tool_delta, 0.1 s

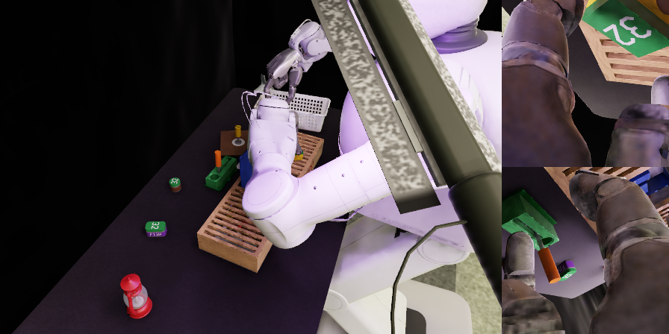R 97 634 1050, -2 94 -34, 100 0 -7, 35, tips -50 -72 200, -47 -116 200, -26 -77 96, -5 -81 91, 14 -87 80. L 135 687 891, 26 96 8, -11 -5 99, 60, tips -49 61 200, -48 131 199, -22 72 103, -2 75 100, 16 82 88. Camera 804, 0 66 75, 100 -1 0

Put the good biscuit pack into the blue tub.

R500500500500500500503t500499500i500501500 L501501525500500500501i500499500l500500500
